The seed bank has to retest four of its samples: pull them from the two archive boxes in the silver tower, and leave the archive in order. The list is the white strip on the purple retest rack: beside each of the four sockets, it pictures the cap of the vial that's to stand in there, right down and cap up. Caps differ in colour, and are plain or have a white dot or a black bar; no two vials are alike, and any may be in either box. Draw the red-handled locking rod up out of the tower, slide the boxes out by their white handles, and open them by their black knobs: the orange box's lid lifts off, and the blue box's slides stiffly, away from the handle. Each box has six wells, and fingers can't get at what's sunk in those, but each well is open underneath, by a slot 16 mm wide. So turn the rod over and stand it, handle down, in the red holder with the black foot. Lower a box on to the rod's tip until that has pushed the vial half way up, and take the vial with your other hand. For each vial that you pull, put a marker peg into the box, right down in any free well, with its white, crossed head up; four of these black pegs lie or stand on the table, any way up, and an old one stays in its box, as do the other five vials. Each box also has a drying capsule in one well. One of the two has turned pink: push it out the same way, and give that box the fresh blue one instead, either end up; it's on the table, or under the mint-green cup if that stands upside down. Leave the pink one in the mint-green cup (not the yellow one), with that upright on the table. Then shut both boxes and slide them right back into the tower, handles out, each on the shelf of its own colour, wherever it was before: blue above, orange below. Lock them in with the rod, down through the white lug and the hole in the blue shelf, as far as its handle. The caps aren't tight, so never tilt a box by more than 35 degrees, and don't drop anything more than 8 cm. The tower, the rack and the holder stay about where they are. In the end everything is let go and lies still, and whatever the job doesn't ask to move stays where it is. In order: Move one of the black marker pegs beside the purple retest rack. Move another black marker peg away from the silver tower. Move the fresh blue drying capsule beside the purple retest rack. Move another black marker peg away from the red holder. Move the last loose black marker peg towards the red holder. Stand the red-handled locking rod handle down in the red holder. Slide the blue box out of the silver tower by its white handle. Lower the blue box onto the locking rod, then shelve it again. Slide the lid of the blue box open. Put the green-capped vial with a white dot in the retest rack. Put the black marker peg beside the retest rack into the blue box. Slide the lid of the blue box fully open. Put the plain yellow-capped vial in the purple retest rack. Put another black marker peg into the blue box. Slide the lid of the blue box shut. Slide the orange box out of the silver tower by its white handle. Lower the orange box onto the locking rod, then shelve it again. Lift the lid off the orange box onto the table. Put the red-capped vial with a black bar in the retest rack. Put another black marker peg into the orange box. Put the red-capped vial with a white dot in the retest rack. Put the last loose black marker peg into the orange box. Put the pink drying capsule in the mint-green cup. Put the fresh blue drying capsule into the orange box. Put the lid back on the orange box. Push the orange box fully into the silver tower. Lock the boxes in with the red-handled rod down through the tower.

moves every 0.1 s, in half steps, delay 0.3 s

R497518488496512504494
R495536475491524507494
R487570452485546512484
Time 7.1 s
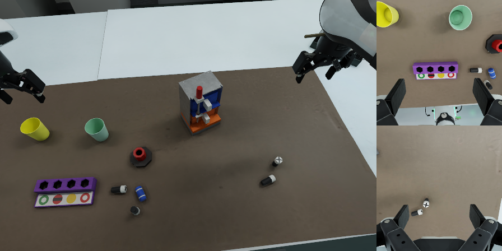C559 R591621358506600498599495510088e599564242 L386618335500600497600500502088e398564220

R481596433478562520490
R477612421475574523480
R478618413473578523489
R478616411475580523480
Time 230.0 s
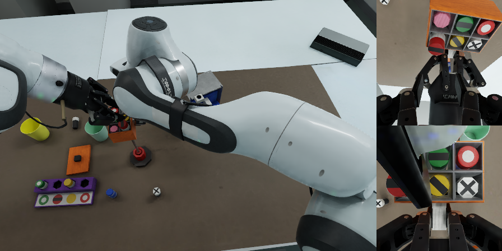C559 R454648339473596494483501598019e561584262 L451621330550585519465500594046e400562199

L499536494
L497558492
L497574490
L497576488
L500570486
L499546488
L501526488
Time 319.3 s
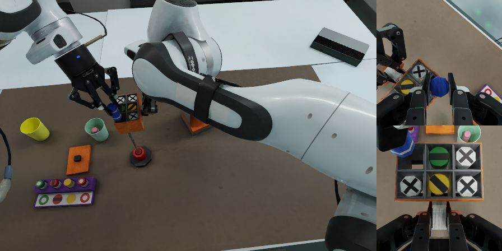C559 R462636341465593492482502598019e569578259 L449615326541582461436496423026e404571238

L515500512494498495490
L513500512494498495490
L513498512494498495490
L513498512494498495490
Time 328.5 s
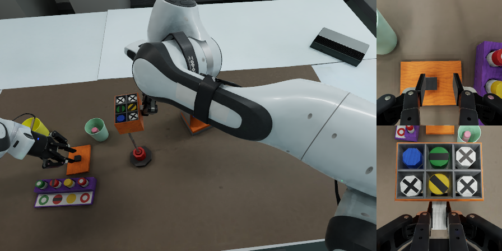C559 R462636341465593492482502598019e569578259 L389687323546589505516498401040e394565223

L495496528506498499500
L495496526506498499500
L495498524
L496500518
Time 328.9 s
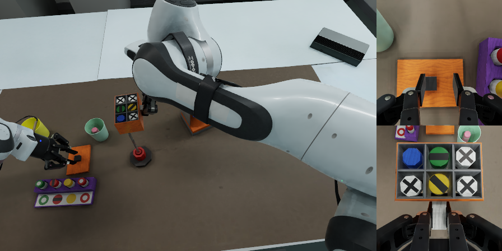C559 R462636341465593492482502598019e569578259 L389688324546589506516498401040e393566224

L495502511
L495504507
L498504504
hold
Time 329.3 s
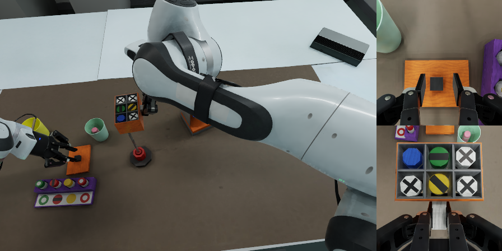C559 R463636341465593492482502598019e569578259 L389687326546588508517500401040e393566225

hold
L502498496
L502498496
L502498496
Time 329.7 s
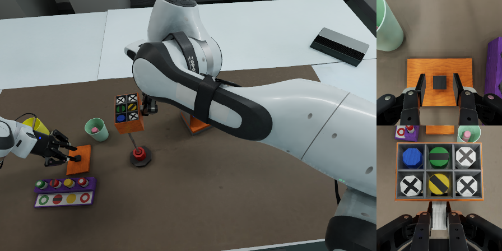C559 R463636341465593492482502598019e569578259 L388688327546588508517500401040e393566226

L502498496
L502498496
L502498496
L502498496
L502498496
L502498496
L502498496
L500498496
L500498496
L500516496
L502532496
L500548496
L498562500
L495554506
L493540507
L493524509
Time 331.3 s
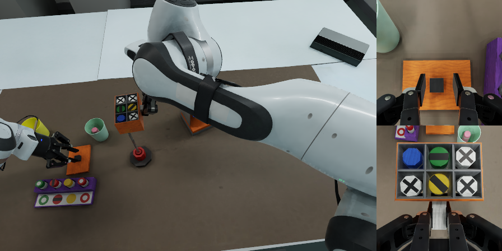C559 R463636341465593492482502598019e569578259 L389691325548587508517500401040e393567227

L493514509
L493508511
L495508509
L497508508
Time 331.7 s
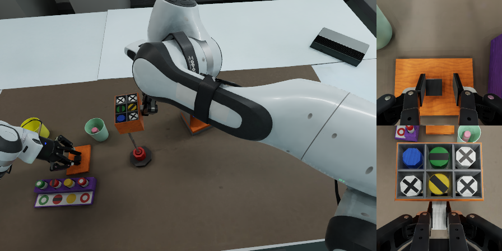C559 R463636341465593492482502598019e569578259 L389695325547588508517500401040e393568230

L497506506
L500504504498500500460
L500500504498500500460
L500498504500500500462
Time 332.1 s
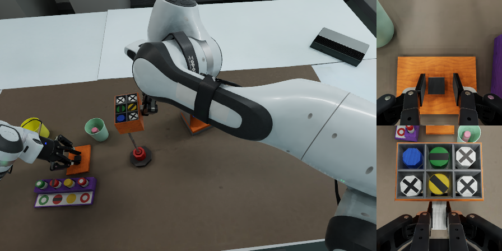C559 R463636341465593492482502598019e569578259 L388696326546588508517500401040e393568230

L502498500500500500478
L502498498498500500479
L502498498498500500479
hold
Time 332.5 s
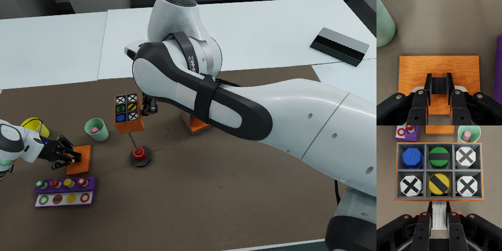C559 R463636341465593492482502598019e569578259 L388697327546588508517500401022e393568231

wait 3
L500478498
L500458498
L498430498
L497408494
L499370488
L504342484
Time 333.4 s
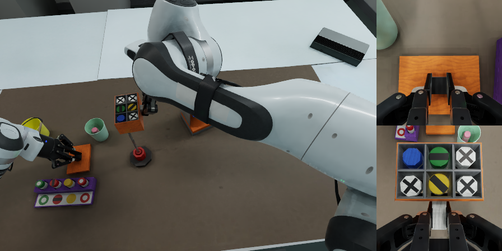C559 R463636341465593492482502598019e569578259 L389694328547588507517499401022e393568230

L508322483
L510316481
L512318481
L512324483
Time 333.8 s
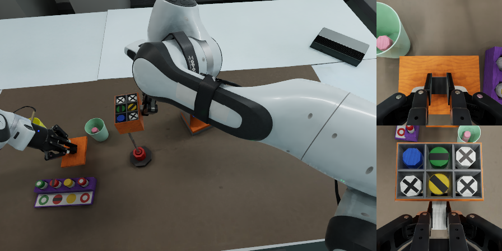C559 R463636341465593492482502598019e569578259 L390675329548588507516499401022e394565222

L514328485
L515330490
L529336493
L543342497
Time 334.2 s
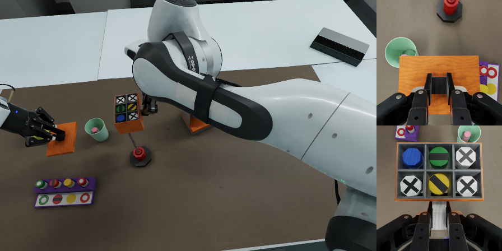C559 R463636341465593492482502598019e569578259 L393648329548587507517499401022e395563212

L574364504
L602384510
L627414514
L641436518
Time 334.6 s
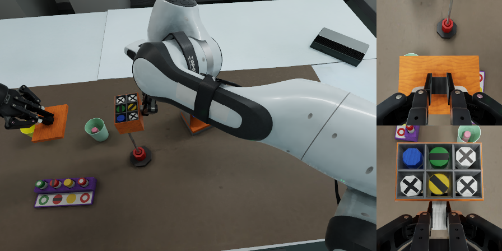C559 R463636341465593492482502598019e569578259 L400624330549587508517499401022e396562208

L649462521
L650480525
L649498535502496502490
L651508539
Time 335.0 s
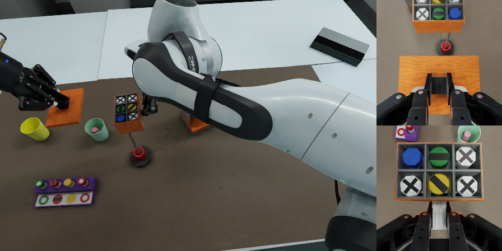C559 R463636341465593492482502598019e569578259 L422611332548588506516499401022e398562209

L628516539
L609520534
L565530528
L530538521
